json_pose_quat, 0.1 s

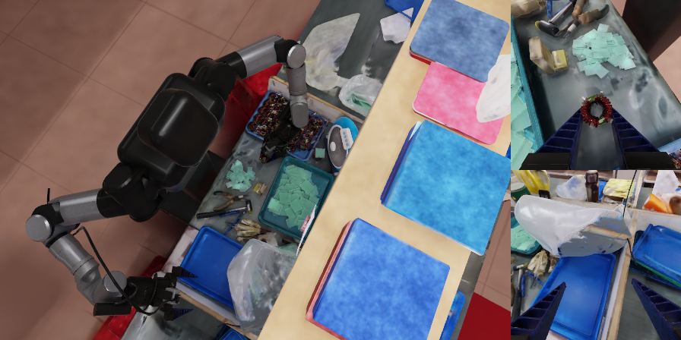R 245 -419 240, 76 30 -58, 37 -93 0, 103. L 210 191 35, -24 -65 -72, -94 34 0, 42. Camera 363 -183 1375, -12 22 -97, 88 48 0
{"right": {"position": [0.245, -0.419, 0.240], "rotation": [0.086, -0.871, -0.170, -0.452], "gripper": 0.103}, "left": {"position": [0.210, 0.191, 0.035], "rotation": [0.309, 0.532, -0.759, 0.215], "gripper": 0.042}}

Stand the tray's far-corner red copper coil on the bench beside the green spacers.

{"left": {"position": [0.212, 0.185, 0.035], "rotation": [0.325, 0.470, -0.798, 0.190], "gripper": 0.031}}
